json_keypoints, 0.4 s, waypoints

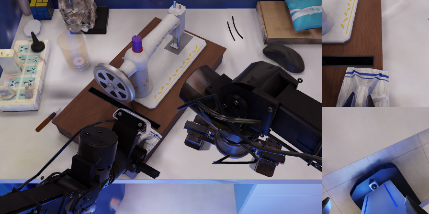R 262 -172 173, 18 -14 -97, -58 -82 1, 79. L 375 -17 78, 65 -56 -51, -67 -75 -3, 14. Camera 0 0 745, 56 -10 -82, -18 -98 -1
{"right": {"points": [239.9, -155.6, 289.5, 290.2, -132.1, 172.2, 233.3, -212.9, 173.2]}, "left": {"points": [296.6, 50.2, 139.3, 363.6, -29.7, 77.4, 385.9, -4.6, 78.4]}}

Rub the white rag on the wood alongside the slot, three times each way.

{"right": {"points": [240.0, -155.7, 289.4, 290.3, -131.9, 172.1, 233.2, -213.1, 173.1]}, "left": {"points": [319.7, 81.4, 129.7, 385.1, 5.6, 62.9, 398.9, 20.1, 62.8]}}
